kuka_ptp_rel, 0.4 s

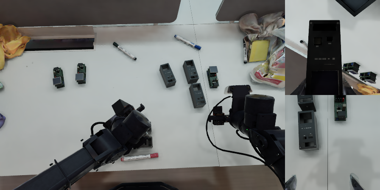R joints 1 73 56 -35 0 0, 345 -300 141, 58 0 -82, 1 -100 1, 61. L joints -50 97 76 -38 -36 101, 344 58 146, 68 5 -73, -48 79 -39, 39. Camera 158 -3 756, 38 -2 -93, -3 -100 1

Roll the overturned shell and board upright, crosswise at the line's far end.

R: GRIP(61.5)
L: PTP_REL {A1 -1.01, A2 1.65, A3 -10.87, A4 24.16, A5 5.18, A6 10.53}
L: GRIP(0.0)
